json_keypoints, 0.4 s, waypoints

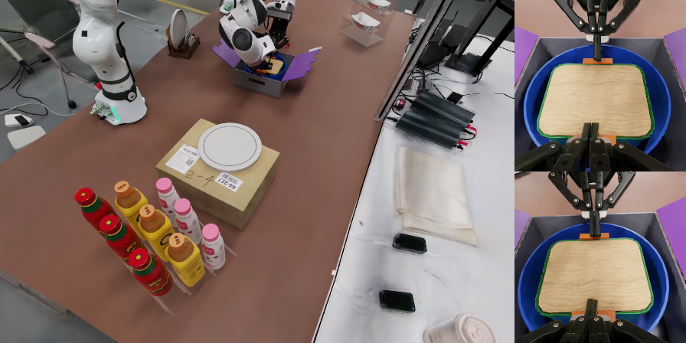R 405 -73 101, -7 71 -70, 100 9 0, 0. L 395 58 101, 7 -71 -70, -99 -10 0, 0. Camera 846 -1122 841, -22 55 -80, 90 44 6
{"right": {"points": [412.4, -158.9, 185.1, 394.5, -74.3, 101.3, 414.5, -72.5, 101.3]}, "left": {"points": [386.3, 143.7, 184.5, 385.0, 57.4, 100.6, 404.9, 59.4, 100.7]}}

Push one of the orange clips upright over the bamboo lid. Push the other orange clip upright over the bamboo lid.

{"right": {"points": [415.0, -181.2, 188.1, 397.0, -97.6, 103.3, 417.0, -95.8, 103.3]}, "left": {"points": [383.0, 165.2, 185.6, 380.8, 79.9, 100.7, 400.7, 81.7, 100.6]}}
